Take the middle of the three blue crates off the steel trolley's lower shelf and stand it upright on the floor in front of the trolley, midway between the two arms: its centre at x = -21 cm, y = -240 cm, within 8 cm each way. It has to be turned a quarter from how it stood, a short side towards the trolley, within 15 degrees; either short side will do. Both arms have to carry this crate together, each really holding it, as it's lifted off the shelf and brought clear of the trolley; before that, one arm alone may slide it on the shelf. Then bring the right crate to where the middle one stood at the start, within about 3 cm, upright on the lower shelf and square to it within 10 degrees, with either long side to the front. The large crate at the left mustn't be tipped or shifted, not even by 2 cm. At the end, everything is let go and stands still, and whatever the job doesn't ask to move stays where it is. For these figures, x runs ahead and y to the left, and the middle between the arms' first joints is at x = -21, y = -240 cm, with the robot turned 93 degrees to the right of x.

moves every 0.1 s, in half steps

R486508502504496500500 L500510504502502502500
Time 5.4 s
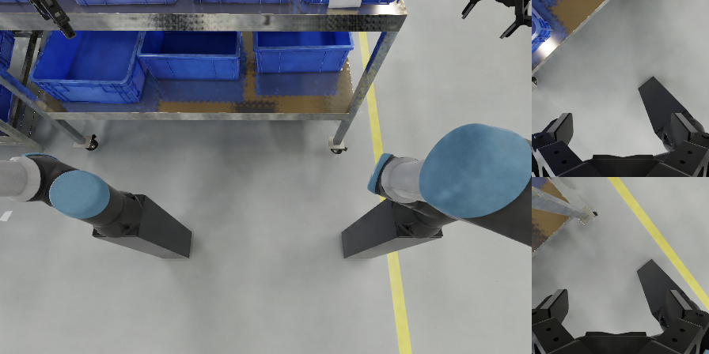C568 R625612388501600502574501433085 L383614390499600499575500434085

R472516504508494498500 L500520510506504502500
R438540511516486496500 L500546522512512506500
R406560515524478496500 L500572532518518508500
R366584522534470494500 L497600544524526510500
R336604526542464493500 L497624554530530514500
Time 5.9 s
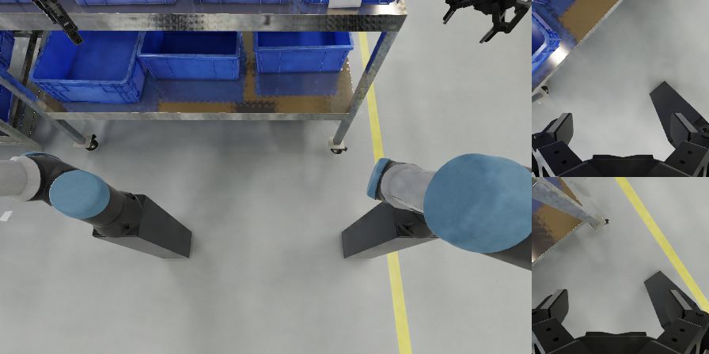C568 R615618390503599512580505440085 L382622393496600506571507430085

R314616527548458491500 L497640560534534516500
R300624527552456491500 L497648564536536517500
R294628527554454491500 L497652566538538517500
R290628525554454491500 L497654566538538517500
R290628523554452491500 L497654566538538519500
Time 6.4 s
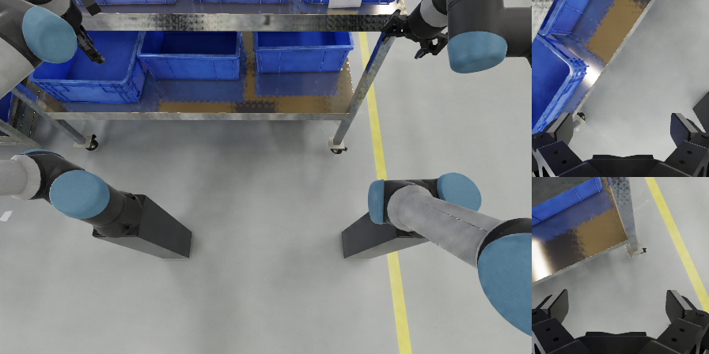C568 R586636396502592539591514462085 L382643404491596526555527421085

R288630523554452491500 L497656566538538519500
R288630523554452491500 L497656566538538519500
R288632521554454491500 L497656566538538519500
R290632521554454491500 L497656564538538519500
R290632519554454491500 L497656564540538519500
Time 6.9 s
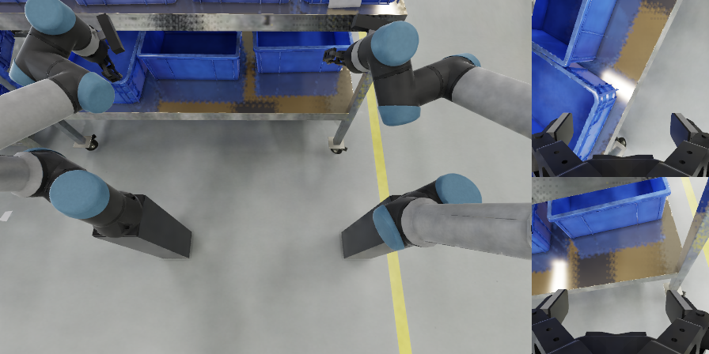C568 R554654402493577563598516490085 L382666415490588547536547420085

R292632519554454491500 L497656562540538519500
R292634517554454489500 L497654562540538519500
R294634517554454489500 L495654560538538519500
R294634517554454489500 L493654560538538519500
R308626517550456489500 L493646554536534519500
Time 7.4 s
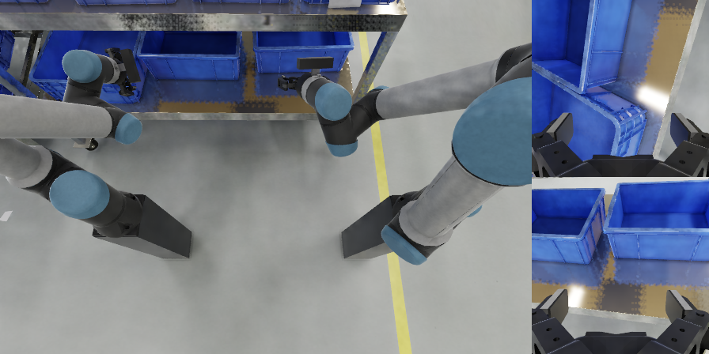C568 R522672406479557580598510518085 L383688425494575565516565426085

R322618515548460491500 L493638552534532516500
R358596512538468491500 L493616540528528514500
R388578508530474492500 L494596530522522512500
R428552505520484494500 L494566518514516508500
R456534501512490496500 L494542508508510506500
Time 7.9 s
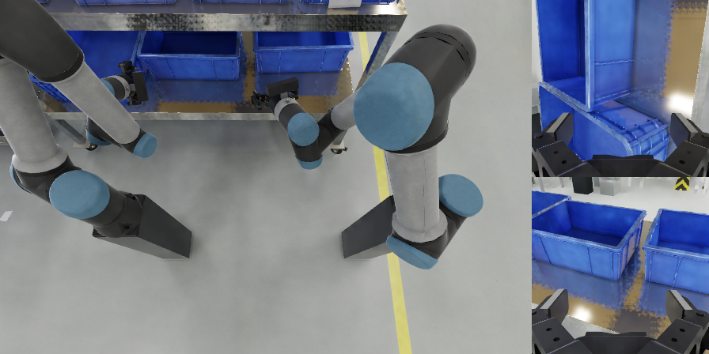C568 R502685408468542585594501535085 L382703432499565576502576435085

R478520500506494498500 L496524504504504504500
R490512498 L496514500
R496508498 L498508500
R498508498 L498506498
R498506498 L498504498
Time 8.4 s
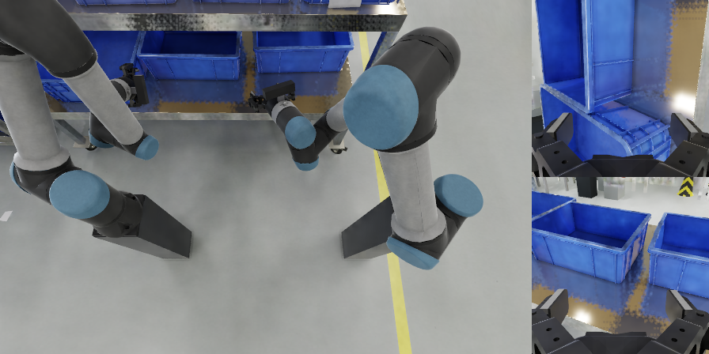C568 R500687408466540585593500537085 L382705432499564577501577436085

R500504498
hold
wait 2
L508508508
L514516518
L531540544498502500500
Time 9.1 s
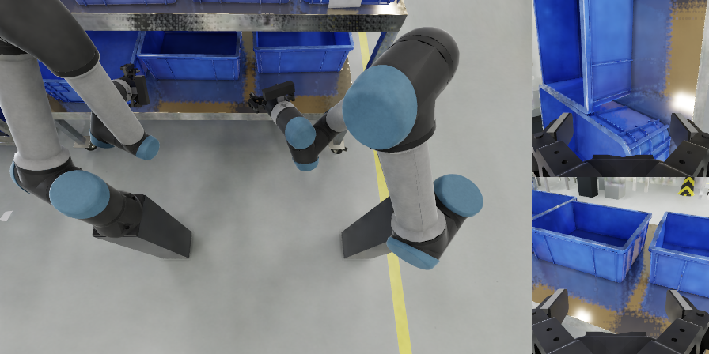C568 R500687408466540585593500537085 L382706433499565576500576435085

L545560567496502498500
L565582595494502498500
L580600617494502498500
L592598633492502500500
L598594643492504500500
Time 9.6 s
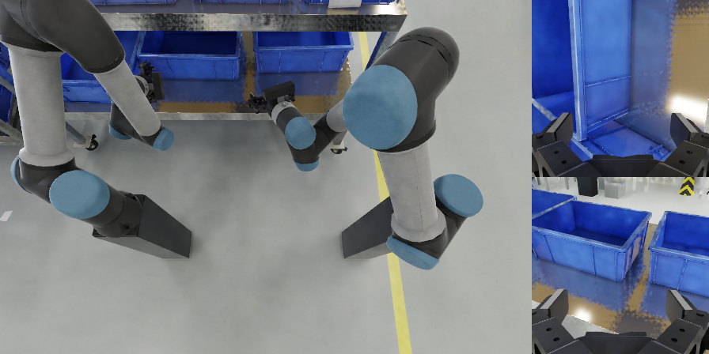C568 R500687408466541585593500537085 L390717444500566575500575434085

L604576652492504500490
L608560656492504500490
L602544648492502500483
L596532639492502500483
L578522613494502498489
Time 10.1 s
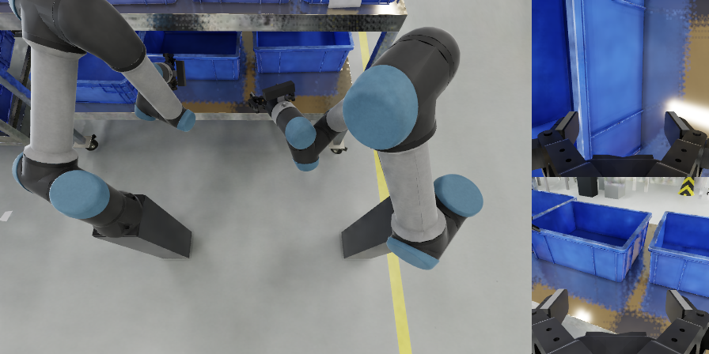C568 R500687408466541585593500537085 L406727467501569572498572431075

L563514589496502498493
L541508559
L525506536
L514504520
L508502510
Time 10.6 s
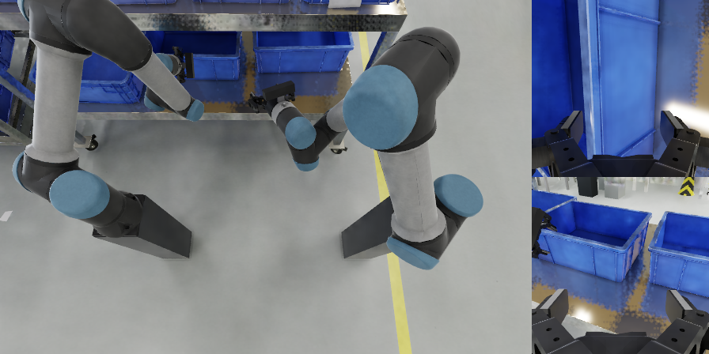C568 R500687408466541585593500537085 L413728477502571571498571429068

L504502506
hold
hold
hold
hold
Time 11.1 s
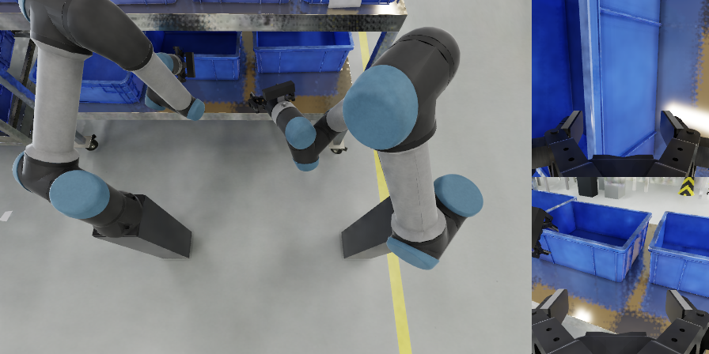C568 R500687408466541585593500537085 L413729478502571571498571429068

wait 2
L500502508
L500504518
L499512540
L499520562
L501528580
L501536590
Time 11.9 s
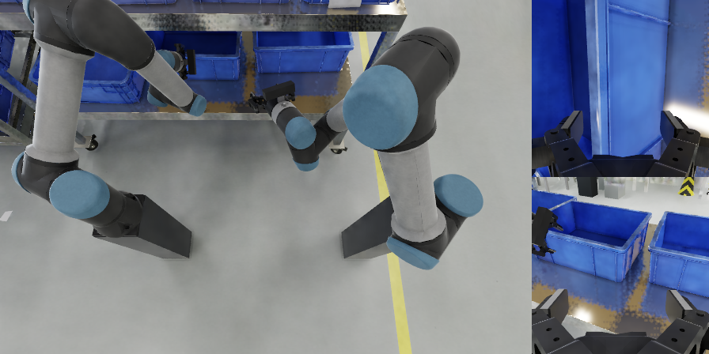C568 R500687408466541585593500537085 L414731485502571571499571429068

L501538584500498502492
L499538572500498502492
L499532554500500502492
L499526538
L500516524500500500460
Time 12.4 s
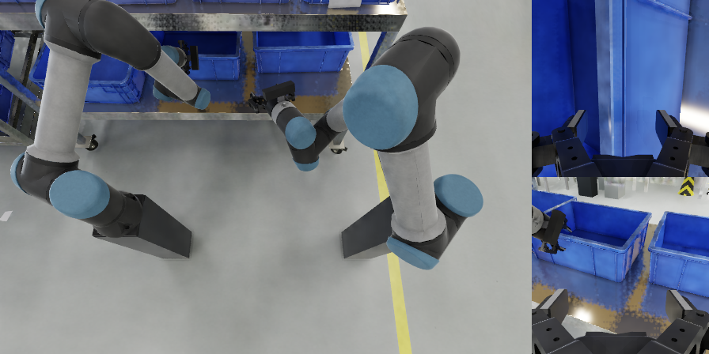C568 R500687408466541585593500537085 L414736495501571571499571429060

L498508512500500500460
L498502506500500500460
L498498502500500500460
L498496502500500500460
L498494502500500500463
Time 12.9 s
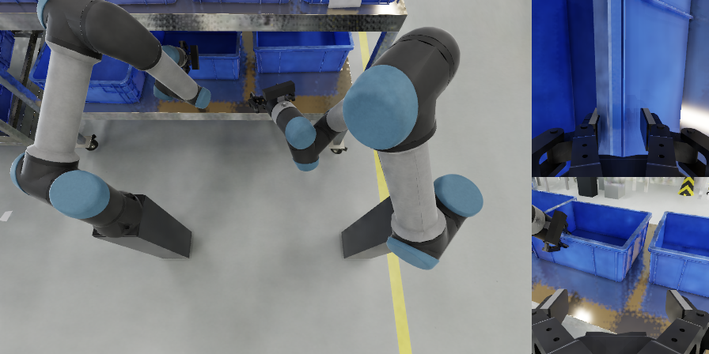C568 R500687408466541585593500537085 L414737496501571571499571429033

L498490500500500500467
L498486500500500500467
L498482500500500500467
L500476502
L500478502
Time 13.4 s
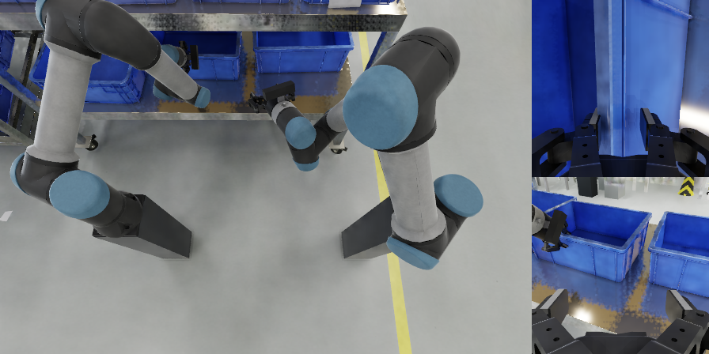C568 R500687408466541585593500537085 L414736495501572570499570428032

L500478504
L500480504
L500480504
L500482504
L500482504
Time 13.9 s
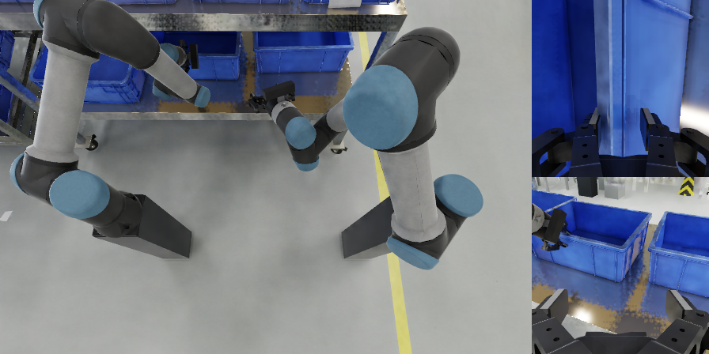C568 R500687408466541585593500537085 L414735495501572570499570428032

L500486504
L500490504
L500494504
hold
hold
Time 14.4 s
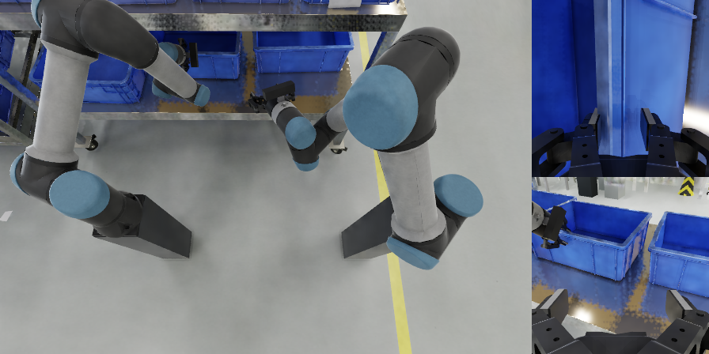C568 R500687408466541585593500537085 L414734496501571570499570429033

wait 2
L502502490
L504502478
L507502450
L511502424
L516500392
L518500368
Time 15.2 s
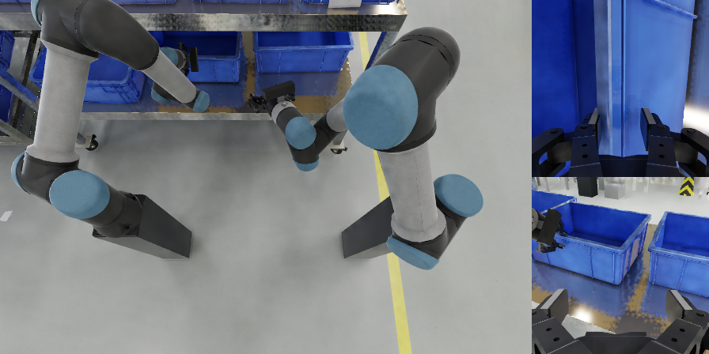C568 R500687408466541585593500537085 L414733490501571571499571429033

L518500346500502500490
L516498330
L511498312
L505498300
L499498288
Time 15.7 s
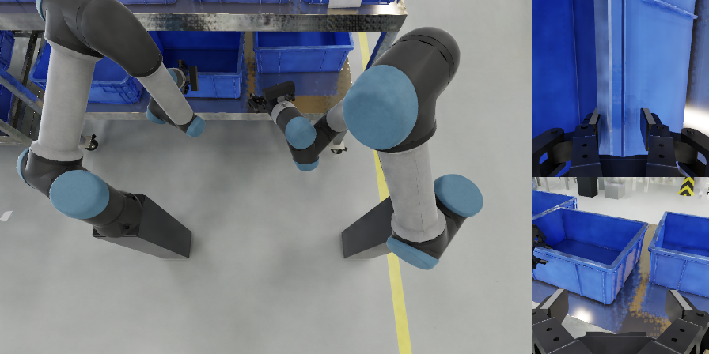C568 R500687408466541585593500537085 L417733463502570571498571430033

L495496282
L493496284
L493494288
L493494312
L492496334
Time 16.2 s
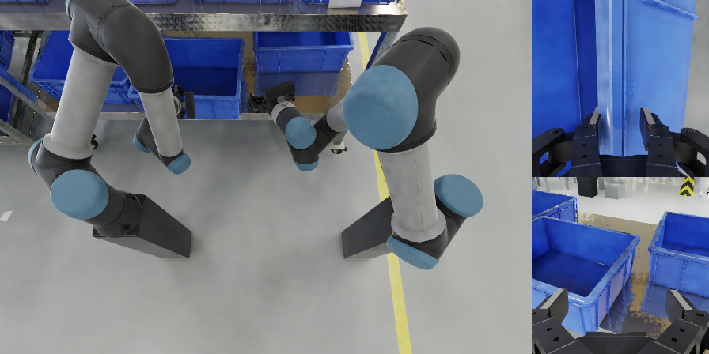C568 R500687408466541585593500537085 L417732432502570571499571430032

L492498374
L491502408
L493508442
L493514464
L494516480498500502536
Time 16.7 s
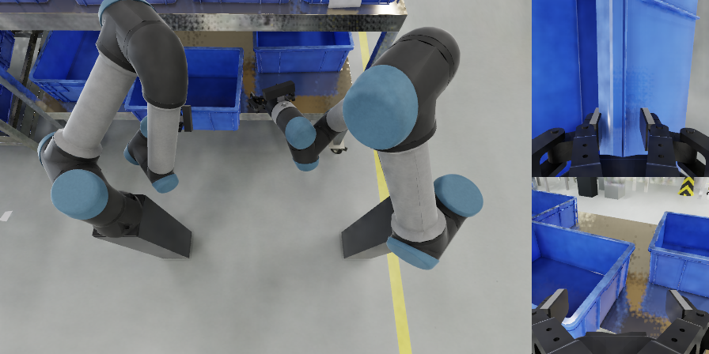C568 R500687408466541585593500537085 L416732419503570571499571430032

L494516488498500504537
L494514492498500504537
L494512492498500504537
L494510494498500502536
L494510494496500502521
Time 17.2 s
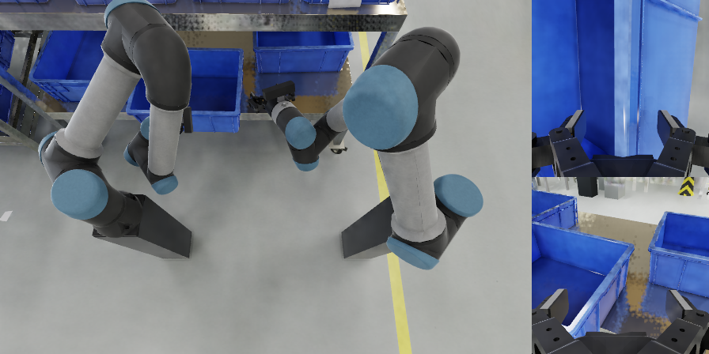C568 R500687408466541585593500537085 L416733419502570572499572430065

L494510492496502502505
L494510492
L494508494
L496506496
L498504498
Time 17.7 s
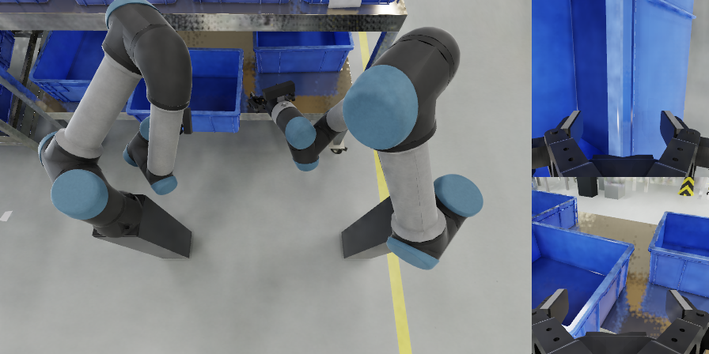C568 R500687408466541585593500537085 L416734418503571571498571429068

hold
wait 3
R496506508498502500500 L500488498
R492510518496504500500 L500478494
R483524540492508498500 L496456486500496500500
R475534560488512498500 L494438480500494498500
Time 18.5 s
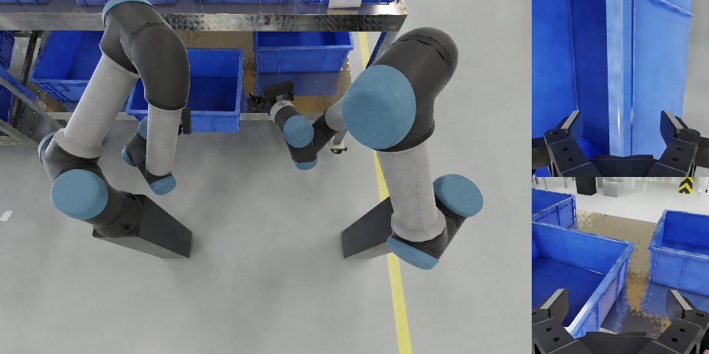C568 R499688409467541585593500536085 L415733417502571570498570429068

R465548583482516496500 L478428484496482490500
R459558601478518496500 L460424489494472482500
R452566615476522496495 L432438509488452470500
R450570621474522496495 L408454527485436460500
R448572625474524496493 L387472544481422450500
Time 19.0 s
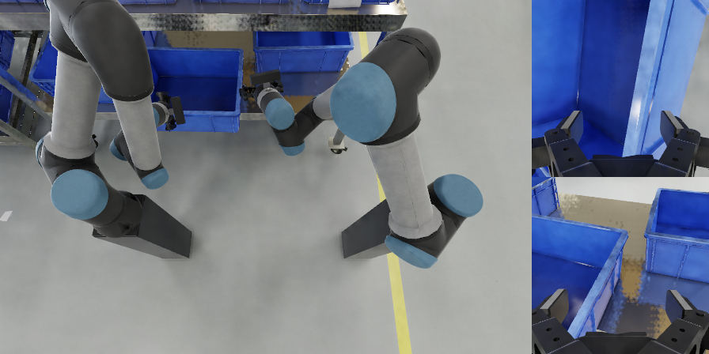C568 R492697425476552582596502527083 L408723417497574567518566427068

R448574627474524496490 L373484556477412444500
R448574629474524496495 L367490564477408440500
R448574629474524496500 L363492568475404438500
R448574629474524496500 L361492570475402438500
R448574629472524496500 L359494570475402438500
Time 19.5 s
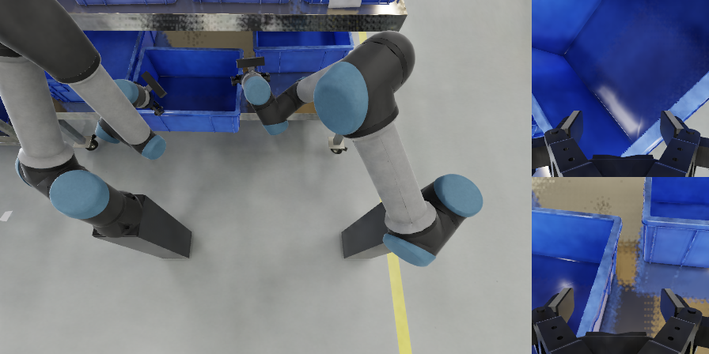C568 R484708444487563577599502515076 L388722425492584553567544440068

R448574627472524496500 L359492570475402438500
R448574627472524496500 L359492572475402438500
R452570619474524496496 L367492568477408442500
R456566611476522496500 L377492562479414446500
R465552589482518496500 L401492551483430458500
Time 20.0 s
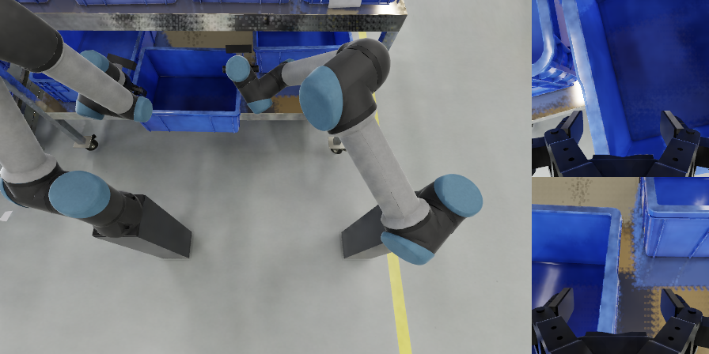C568 R477718460497572569600501503076 L370723434496592540595515474068

R473542570486514498490 L423492541486446466500
R483526546490508498500 L450494527492464478500
R490516528494506498500 L470496518496478486500
R496508516 L484496512498488492500
R498506508498502500504 L492498506500494496500
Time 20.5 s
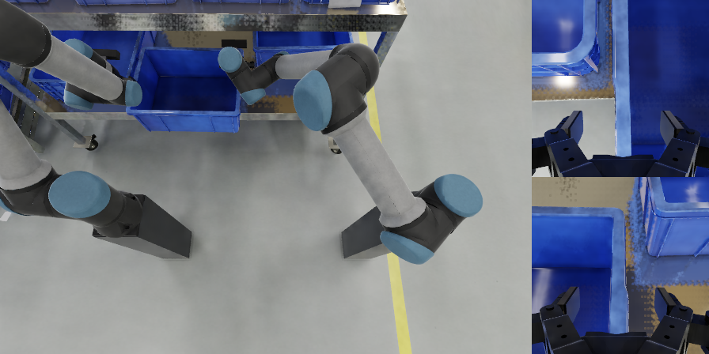C568 R473723469502576564600500498066 L360722439501594534600500496068

R500502504500500500506 L496498504
R502502502500500500506 L500498504
R502502502500500500506
hold
hold
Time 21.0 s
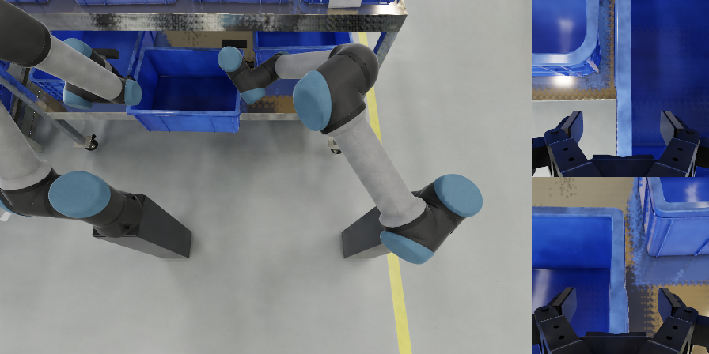C568 R474723469502577564600500497072 L360722440501594534600500497068

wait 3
R500506504 L500508502
R500512510 L500518506
R502530524 L502538514
R501546536 L502556520
R503560548500500500490 L504574526500500500494
R503570554500500500490 L504586530500500500494
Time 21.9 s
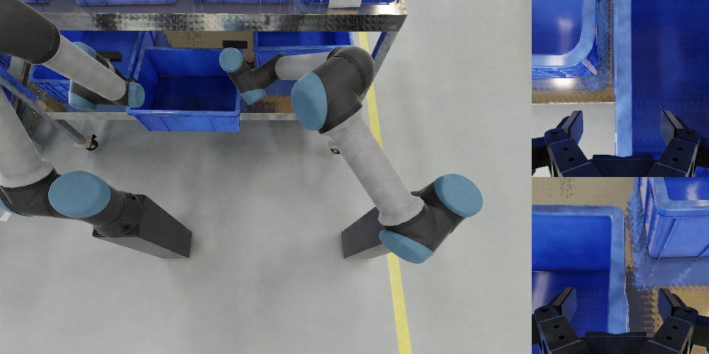C568 R474727472502577564600500497072 L360726441501594534600500497068

R503566552500500500472 L504582528500500500475
R503560548500500500472 L502574526500500500475
R501546538500500500479 L502556520500500500479
R502534528500500500482 L500542516500500500481
R502520518500500500460 L500526510500500500460
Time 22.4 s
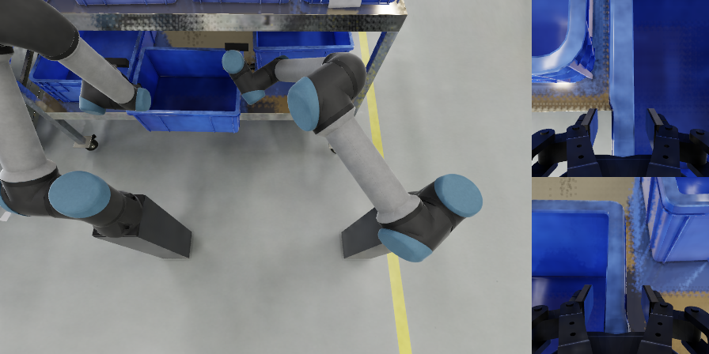C568 R474736480502577564600500497044 L361738445501594534600500497043

R500510510500500500460 L500514506500500500460
R500502504500500500460 L500504502500500500460
R500498502500500500460 L498498500500500500460
R500494500500500500468 L498492500500500500466
R500490500500500500482 L498488500500500500481
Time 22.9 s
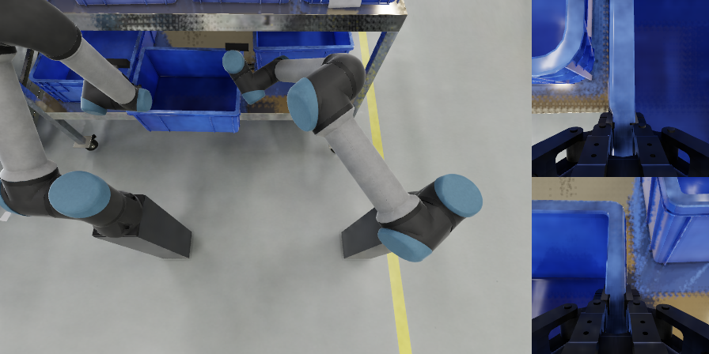C568 R474737481502576564600500497010 L361739446501594534600500497010

R500490500500500500490 L500490500500500500490
R500490500500500500490 L500490500500500500490
R500490500500500500490 L500492502500500500490
R500490500 L498492502
R500490500 L498492502
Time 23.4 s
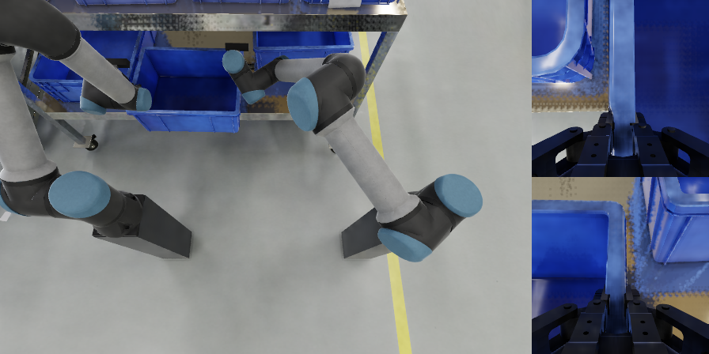C568 R474737480502577564600500498010 L361739446501594533600500497010

R500490502 L498492502
R500492502 L498492502
R500494502 L498494502
R500496502 L500496502
hold
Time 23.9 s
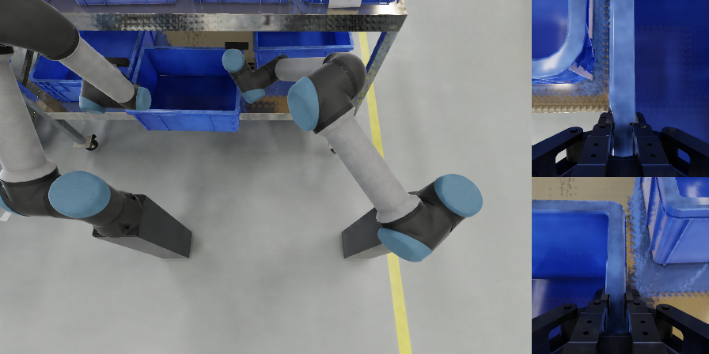C568 R474736481502577564600500498010 L361737446501594534600500497010

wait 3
R500498498 L500498498
R500494498 L500496496
R500488492 L500488492
R500480486 L500482486
R500474468 L500474470
R503468450 L501470454
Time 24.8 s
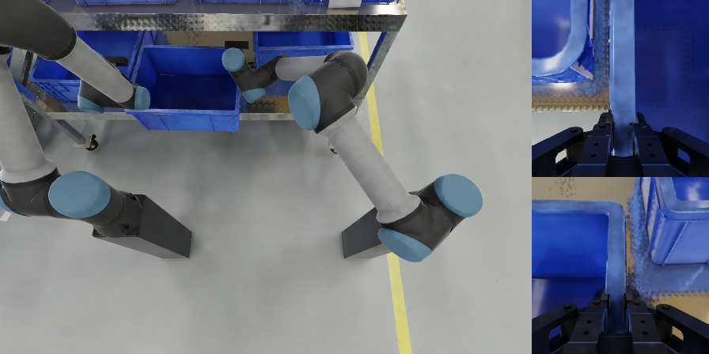C568 R474734479502577564600500498010 L361735445501594534600500497010

R517468414500506500490 L511470436500506500490
R534470384500512500490 L521472422500510500490
R562478341500520500490 L543478415500518500490
R587484307500526500490 L563484411500526500490
R617490274500536500490 L589490417500536500490
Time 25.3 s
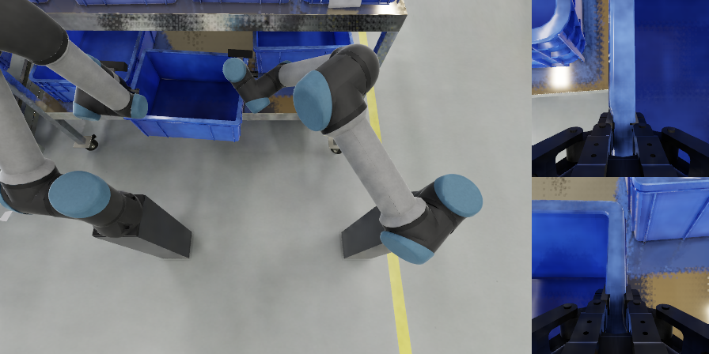C568 R481730461506577564600500490010 L365731434504594534600500491010

R638492252500542500490 L611494424500542500490
R652494236500548500490 L631498432500548500490
R658496226500550500490 L643498436500550500490
R656496220500552500490 L655500438500552500490
R654498218502552500490 L663500438500554500490
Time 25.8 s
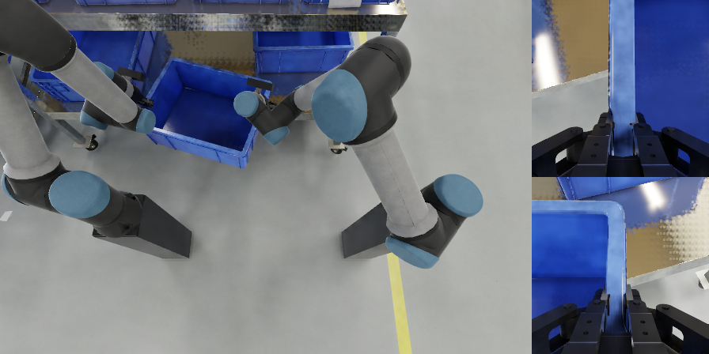C568 R503729422522577560594500466010 L384731424511594532595500467010

R648498218502552500490 L671500436500554500490
R642500218502552500490 L675500437500554500490
R632502220502552500490 L679502431500554500490
R626504220502550500490 L681504427498552500490
R616508220500550500490 L681508419498552500490
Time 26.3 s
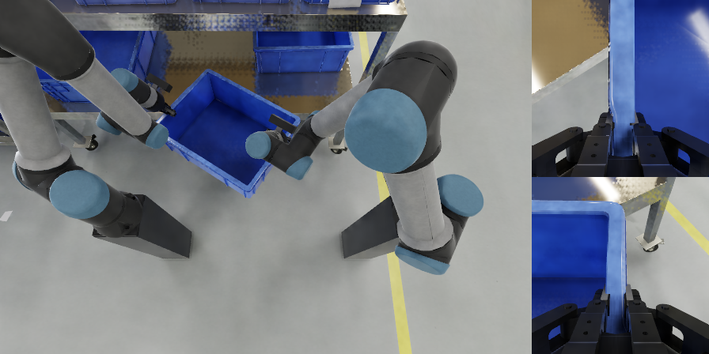C568 R524729381537577552582500442010 L410731415519594528582501443010

R608510220500548500490 L681512413498552500490
R598512219500548500490 L681514405500550498490
R592516219500548500490 L683518399500550498490
R582522225502548498490 L682524395500548498490
R576526229502548498490 L682530391500548498490
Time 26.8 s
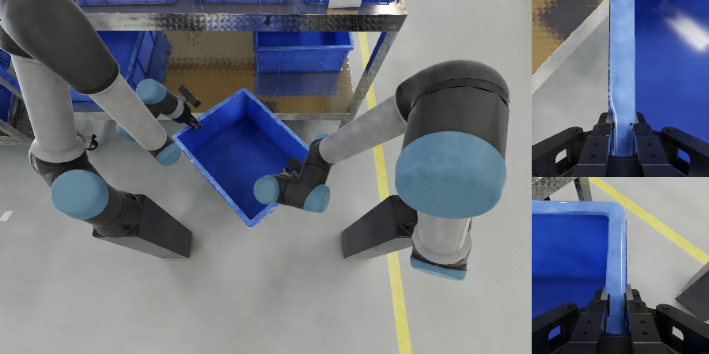C568 R538732339549577541564500424010 L436733401526594522565501424010

R560546245502546498490 L670550394498546500490
R546564259502544500490 L657568400498544500490
R525598284500542500490 L635602412498542500490
R507626304500540500490 L617630420498540500490
R487658326500536498490 L595660431498538500490
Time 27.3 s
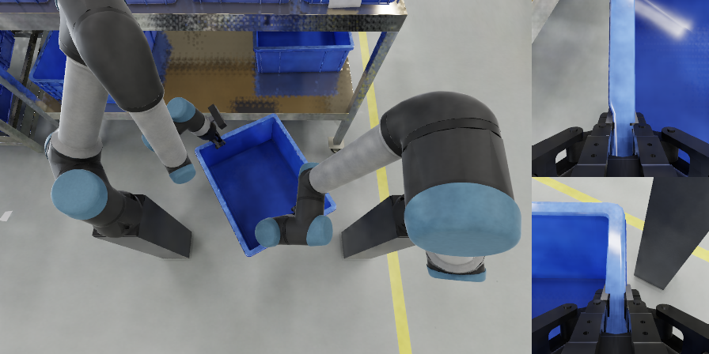C568 R544740307556577530547500412010 L457742389530594517548500412010

R470682342500536498490 L579682437500536500490
R460698353500534498490 L569698441500536500490
R454708359500534500490 L561706443500534498490
R450714365500532500490 L559712443498534498490
R448716367500532500490 L559714441498534498490
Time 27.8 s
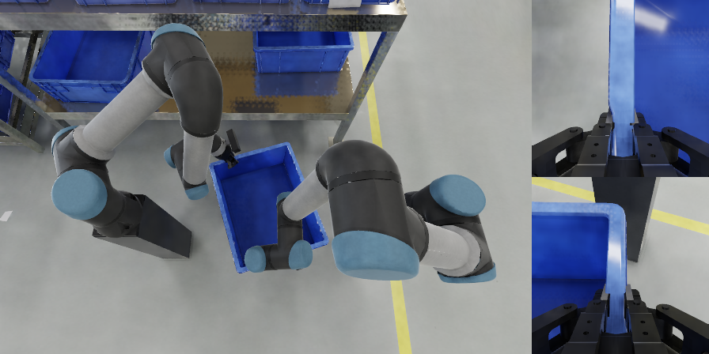C568 R539767285561577519530500405010 L468770381532594511531501405010

R446716371500532500490 L559714439498534500490
R446718373500532500490 L559714437498534500490
R444718375500532500490 L561714435498534500490
R444718379502532500490 L561714433498534500490
R448708387502532500490 L557704433498532500490
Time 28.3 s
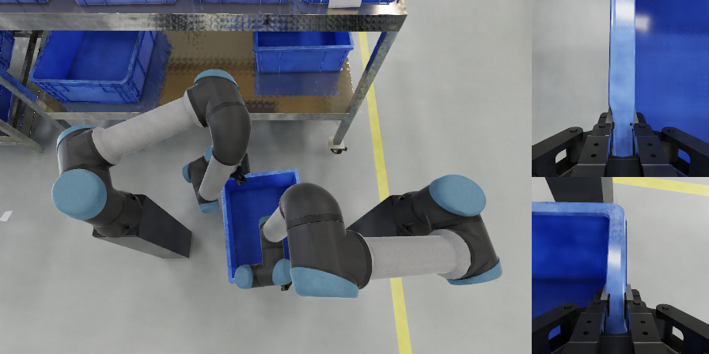C568 R529802264564577508512500401010 L478804373533594505513501401010

R451700397502530500490 L555696435498530500490
R459676413500524500490 L545674443498526500490
R467658430500520498490 L537654451498522500490
R479628450500514498490 L525626460498516500490
R488606468500510498490 L516602470498510500490
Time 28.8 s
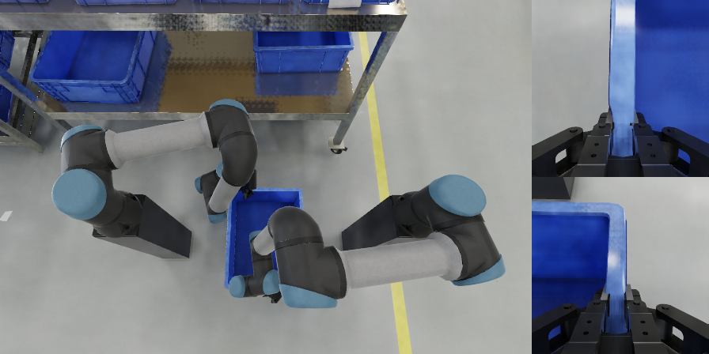C568 R522827252564577500500500400010 L485829366534594501501501400010

R496582480 L508580478498506500490
R502564490 L502562484
R504548494 L500546488
R506536498 L498534490
R506526498500500500514 L496524490498502500514
